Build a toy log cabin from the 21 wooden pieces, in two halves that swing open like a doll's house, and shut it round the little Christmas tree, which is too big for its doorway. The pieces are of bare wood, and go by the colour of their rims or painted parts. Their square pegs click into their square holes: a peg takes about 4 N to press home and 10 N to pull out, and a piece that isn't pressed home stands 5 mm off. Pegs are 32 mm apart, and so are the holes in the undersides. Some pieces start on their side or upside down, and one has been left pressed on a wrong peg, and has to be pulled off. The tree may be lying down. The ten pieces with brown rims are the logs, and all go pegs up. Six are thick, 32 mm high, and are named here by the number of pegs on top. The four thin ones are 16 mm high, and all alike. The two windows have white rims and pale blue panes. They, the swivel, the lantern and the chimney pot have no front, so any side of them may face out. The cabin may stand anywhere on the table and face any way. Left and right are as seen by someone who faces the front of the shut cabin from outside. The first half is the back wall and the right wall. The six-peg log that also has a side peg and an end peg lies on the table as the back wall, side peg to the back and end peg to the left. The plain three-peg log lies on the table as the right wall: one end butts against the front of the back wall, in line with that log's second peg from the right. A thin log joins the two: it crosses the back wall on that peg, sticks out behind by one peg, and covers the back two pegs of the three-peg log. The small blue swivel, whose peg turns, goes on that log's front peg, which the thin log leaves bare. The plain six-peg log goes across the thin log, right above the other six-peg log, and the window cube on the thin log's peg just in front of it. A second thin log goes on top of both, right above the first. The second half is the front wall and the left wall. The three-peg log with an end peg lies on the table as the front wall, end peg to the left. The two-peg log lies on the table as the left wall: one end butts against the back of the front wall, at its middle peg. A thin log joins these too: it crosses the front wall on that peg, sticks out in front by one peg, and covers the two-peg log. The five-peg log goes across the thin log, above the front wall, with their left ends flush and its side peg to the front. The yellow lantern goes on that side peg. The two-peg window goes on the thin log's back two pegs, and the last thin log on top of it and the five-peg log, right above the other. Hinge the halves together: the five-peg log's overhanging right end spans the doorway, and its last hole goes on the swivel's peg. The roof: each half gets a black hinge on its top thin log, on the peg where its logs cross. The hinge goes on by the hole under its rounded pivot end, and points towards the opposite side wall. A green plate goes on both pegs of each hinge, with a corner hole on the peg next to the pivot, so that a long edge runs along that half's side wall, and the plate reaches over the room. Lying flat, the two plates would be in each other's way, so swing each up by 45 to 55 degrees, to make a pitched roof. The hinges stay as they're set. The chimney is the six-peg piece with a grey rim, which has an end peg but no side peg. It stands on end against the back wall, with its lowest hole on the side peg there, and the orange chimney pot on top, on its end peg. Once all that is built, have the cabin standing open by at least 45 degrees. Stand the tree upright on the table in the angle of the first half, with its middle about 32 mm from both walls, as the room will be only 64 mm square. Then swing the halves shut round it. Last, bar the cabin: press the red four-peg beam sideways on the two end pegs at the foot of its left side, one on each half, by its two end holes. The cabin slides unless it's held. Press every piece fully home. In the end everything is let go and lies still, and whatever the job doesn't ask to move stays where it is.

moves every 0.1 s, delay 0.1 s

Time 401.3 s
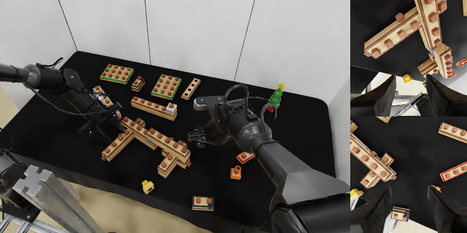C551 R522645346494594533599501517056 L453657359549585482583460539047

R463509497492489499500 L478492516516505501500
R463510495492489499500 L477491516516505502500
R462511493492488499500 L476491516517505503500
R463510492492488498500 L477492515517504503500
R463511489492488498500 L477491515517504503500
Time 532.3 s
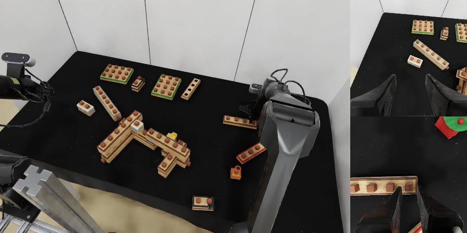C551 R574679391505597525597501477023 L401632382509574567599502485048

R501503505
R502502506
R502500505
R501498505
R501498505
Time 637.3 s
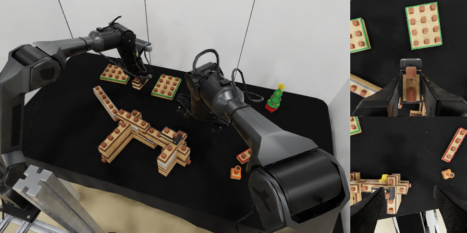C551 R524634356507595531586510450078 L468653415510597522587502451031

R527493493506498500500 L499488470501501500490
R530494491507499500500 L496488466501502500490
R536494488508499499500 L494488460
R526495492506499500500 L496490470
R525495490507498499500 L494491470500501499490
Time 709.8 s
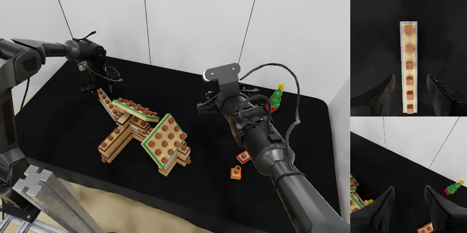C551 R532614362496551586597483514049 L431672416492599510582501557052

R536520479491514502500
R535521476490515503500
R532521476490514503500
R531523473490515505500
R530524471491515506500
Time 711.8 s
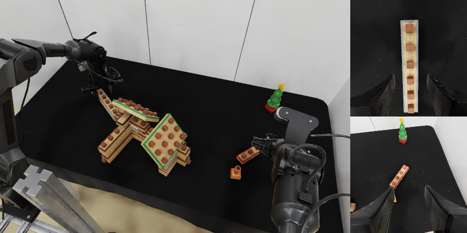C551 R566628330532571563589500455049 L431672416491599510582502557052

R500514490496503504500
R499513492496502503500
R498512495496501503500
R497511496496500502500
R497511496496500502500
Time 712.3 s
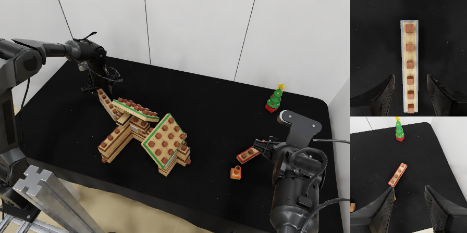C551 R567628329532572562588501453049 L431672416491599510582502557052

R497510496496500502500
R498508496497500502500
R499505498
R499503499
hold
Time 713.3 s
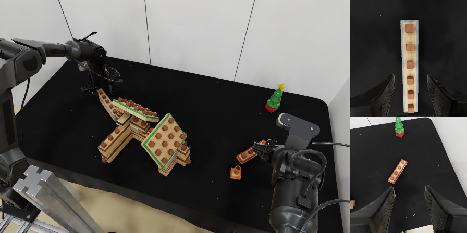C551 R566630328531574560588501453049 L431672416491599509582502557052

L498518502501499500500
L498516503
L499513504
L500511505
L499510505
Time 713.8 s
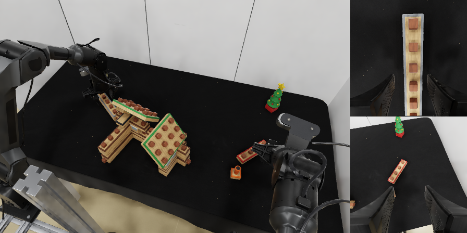C551 R566630328531574560588501453049 L431679415490599508582503557052

L499510505
L499508504
L499507504
L499507504
L499505504
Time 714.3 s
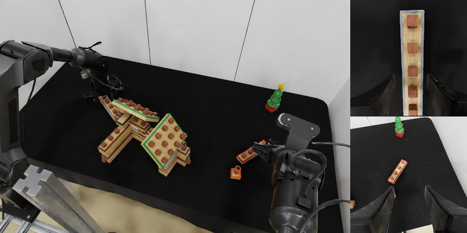C551 R566630328531574560588501453049 L431681415490599509582503557052

L499503503
L499502503501500499460
L499501503501499499460
L499501503501500499463
L499501503501500499470
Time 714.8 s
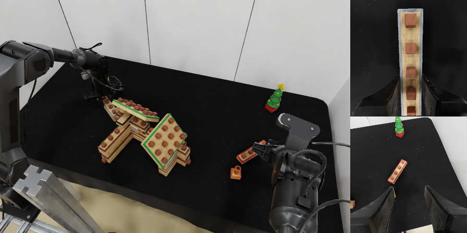C551 R566630328531574560588501453049 L431682415490599509582503557031

L499501503501500499470
L499501503501499499470
L499501503
L499501503
L499501503
L499501503
L499501503
L499501503
L499501503
L499501503
L499492503
L500482504
L498469503501503499490
L498456503501507499490
L497460501501513499490
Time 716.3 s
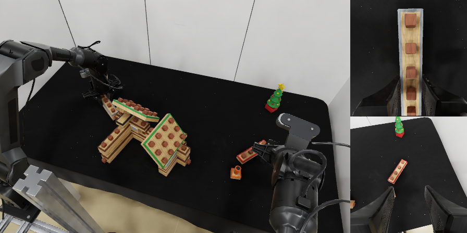C551 R566630328531574560588501453049 L430677416490599509584503555031

L496469500500518499490
L495481499500520499490
L494488498500522500490
L494498497500522500490
L495505498500521500490
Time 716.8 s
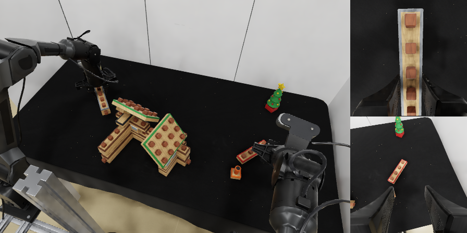C551 R566630328531574560588501453049 L426671415492599510595505530031

L499503500501514499490
L501503502502508498490
L503505502502503498490
L503506502
L503507501
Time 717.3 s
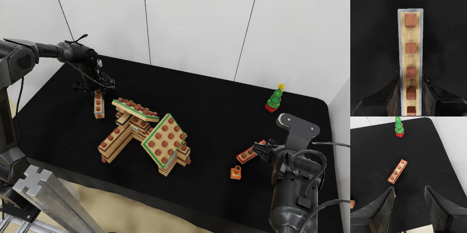C551 R566630328531574560588501453049 L425675415494599511598504518031

L503507501
L503507501
L502506501
L502504501
L502501501
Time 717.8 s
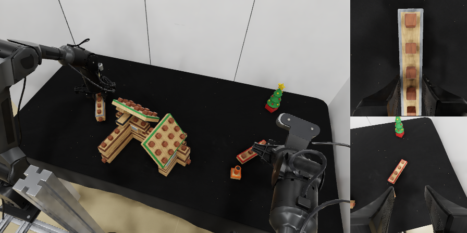C551 R566630328531574560588501453049 L426678415494599511598504517031

L502499501
L502498502
L502498502
L502498501
L502498501
L501498501
L501498501
L501498501
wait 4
L501502501
L501505501
L501508501
L500508500
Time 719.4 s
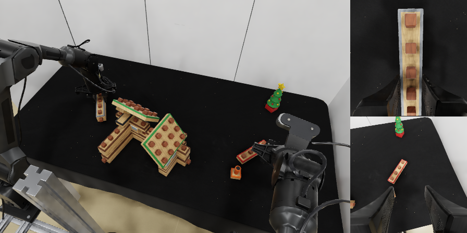C551 R566630328531574560588501453049 L426679416495599512598502517031

L500509499
L499510498
L499510497499500500507
L498510497
L498508497499500500514
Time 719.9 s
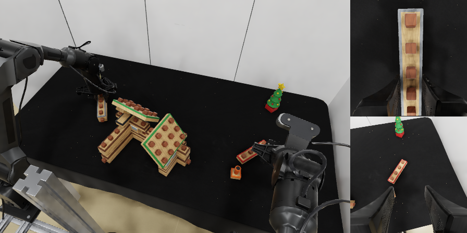C551 R566630328531574560588501453049 L426680416496599513599502517034

L498507497
L498507496498500501494
L498507495498500501487
L498507495498500501493
L498506496
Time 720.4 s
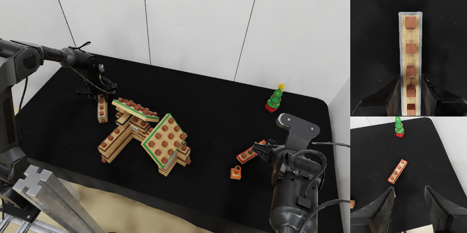C551 R566630328531574560588501453049 L426681416496599513598501517031

L498505497
L499503498
L499502498499500500517
L499501499499500500517
L500500500500500500509
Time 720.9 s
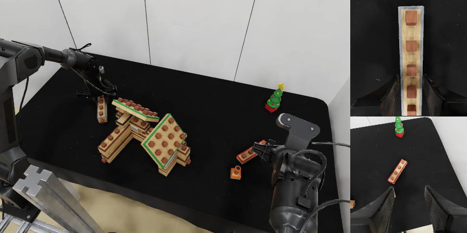C551 R566630328531574560588501453049 L426682415496599512598502517047

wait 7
L501489500
L501478499
L507462497501501498500
L513449496502502496500
L527460498505506490500
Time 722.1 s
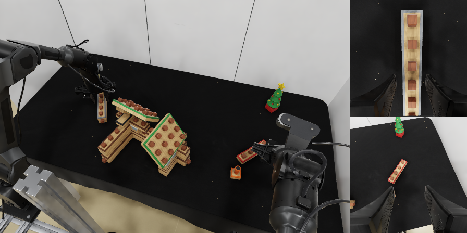C551 R566630328531574560588501453049 L428672415499599513599499517048

L540475499507509485500
L533488500506508488500
L535496502509507487500
L539499505511507485500
L542499509516506484500
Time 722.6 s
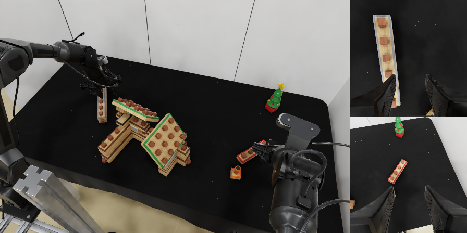C551 R566630328531574560588501453049 L439670415516597520598482508048

L542498513519505484500
L533497516522502487500
L525495518523499489500
L512495519524496495500
L501496519524493499500
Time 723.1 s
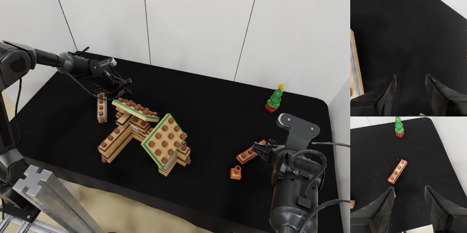C551 R566630328531574560588501453049 L451670421532582548594465498048

L489497516522490504500
L480498514520489508500
L470500510517488513500
L465501506515487515500
L461501501513488517500
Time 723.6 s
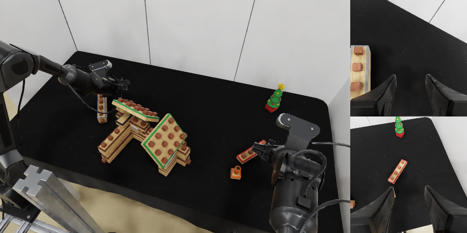C551 R566630328531574560588501453049 L443670425515571569597475504048

L460500498511488519500
L473499498507492513500
L475500498505493512500
L477501498504494512500
L477502497504494512500
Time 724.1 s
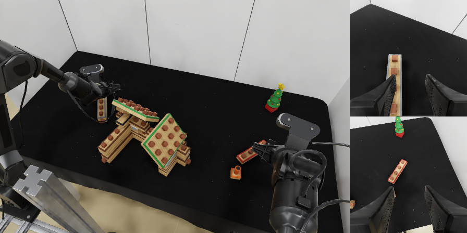C551 R566630328531574560588501453049 L430670424493564576599493515048

L481502498503495510500
L488504502502497506500
L494505505501499504500
L496506507
L497504509
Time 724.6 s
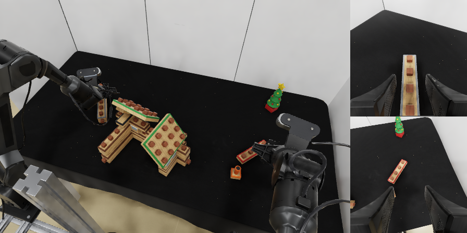C551 R566630328531574560588501453049 L425673423484563576598501520048

L498502511
L498501512503500501500
L499501512
L500499510
L501497508
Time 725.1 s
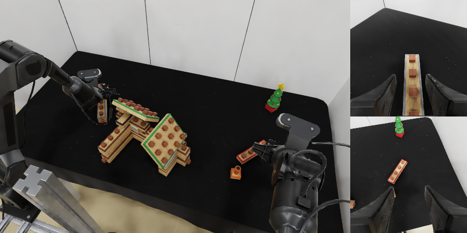C551 R566630328531574560588501453049 L423675426483563576598503520048

L501496506
L501496506
L501496504
L501498503
hold
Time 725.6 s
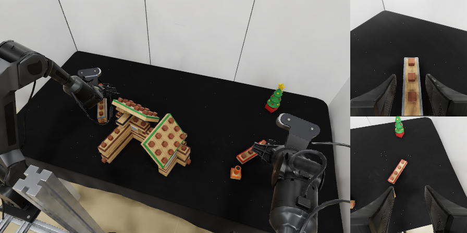C551 R566630328531574560588501453049 L424674427483561577598502520048

hold
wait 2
L499504507
L498508514500501501500
L498509516
L499509513
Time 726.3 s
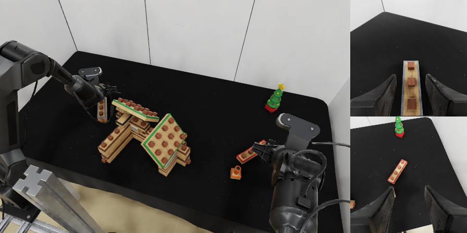C551 R566630328531574560588501453049 L423676432482560578598503520048

L500508510
L500508508
L501508506
L501509505
L502508504
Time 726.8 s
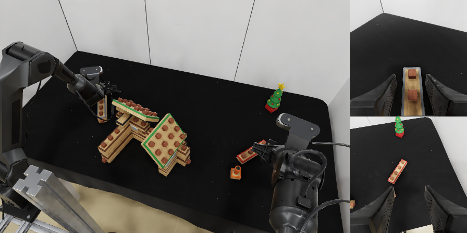C551 R566630328531574560588501453049 L422679435482559579598504520048

L501507503
L501507503
L502506501
L503504500
L503503498498501499460
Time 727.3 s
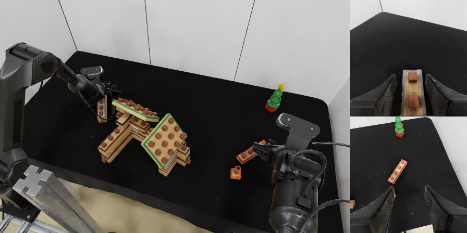C551 R566630328531574560588501453049 L422680437482559579598504520041

L503503498498501499460
L503503498498501499467
L502503498497501499470
L502503498498501499470
L502503498498501499470
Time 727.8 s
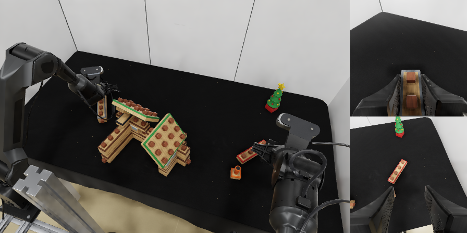C551 R566630328531574560588501453049 L422680437482559579598503520031

L502503498
L502503498
L501502498
L501502498
L501502498
L501502499
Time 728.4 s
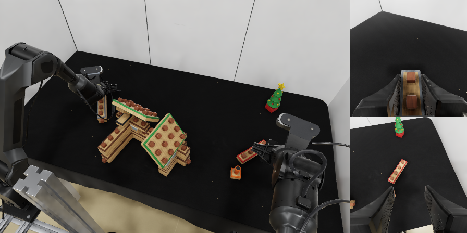C551 R566630328531574560588501453049 L422680437482560578598503520031

L500502499
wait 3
R506502510501499500500 L500490499
R512505519 L500480500
R501506529502495502500 L504470500499500496490
R488504535503491503500 L509461502501500491490
R486500529504492503500 L506464505503499492490
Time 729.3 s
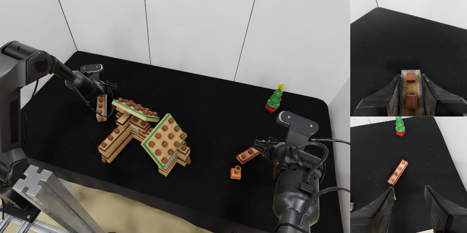C551 R565634335525575561590504458049 L425675435490566575599497516031

R476497519503492503500 L507472505502499490490
R466495511502492503500 L509478505502499489490
R459494506500492504500 L511479506501499487490
R470496502499495503500 L507480508503498489490
R471493496499495502500 L507481508502498489490
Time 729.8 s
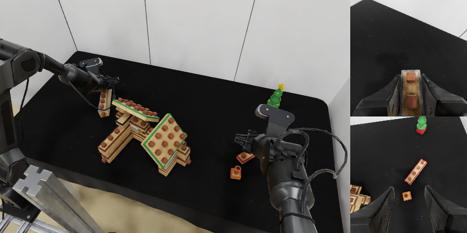C551 R553635338514577563594509467049 L430672434501570571598484515031

R467491493500494502500 L509482506501498488490
R461489491501493502500 L511482505500499487490
R461487488502494502500 L512482502498499485490
R462485486504495502500 L512483500496499484490
R472486488504497502500 L510483501497498487490
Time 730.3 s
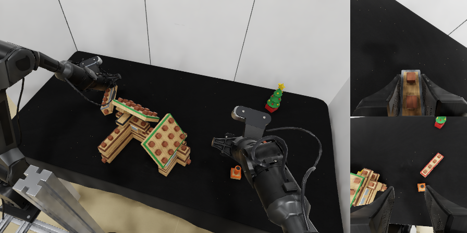C551 R535632334504576565597512479049 L436671431516576563592466517031

R474481490506497503500 L508484499496497488490
R472476490509496504500 L507486497494497488490
R476477492509497504500 L505486499495496489490
R477474496509497504500 L503487498494495490490
R475471500510495504500 L501488497493494492490
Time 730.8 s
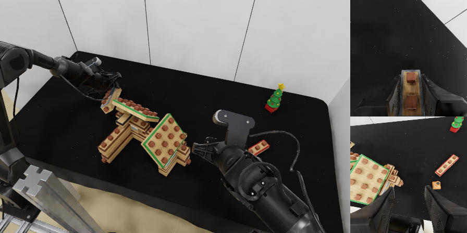C551 R524624330496569572597519487049 L440672425527582551586456525031

R470467501511493504500 L500489495492494492490
R479475501508495503500 L499489500496495495490
R478478504506494500489 L498490499496496496490
R472479507504492497489 L497491498495495495490
R464477509504489495494 L497491495493494495490
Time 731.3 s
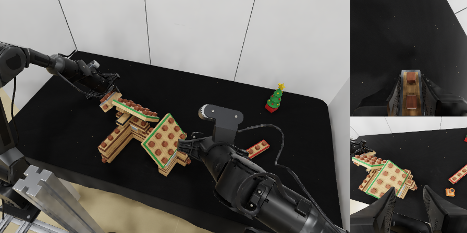C551 R512615330485563576597522501039 L439673419531587538582456536031

R461482513503486492492 L496493491490493495490
R460489516501484489493 L495495488488492495490
R467493514501486490500 L496494493491494496490
R465499512499485492493 L496495492491494496490
R462504511498483492493 L496496490489493496490
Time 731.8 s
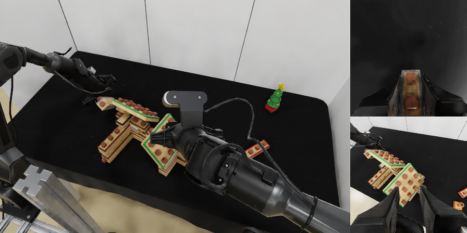C551 R497613335479566572598510520027 L438675410533592520577462551031

R467504509498486494500 L496496493492493496490
R465507507498484495492 L496497490491493496490
R462511506498483496492 L496498488490493497490
R465509505499484497500 L497499489490493497490
R463511504499484498493 L498500487489493496490
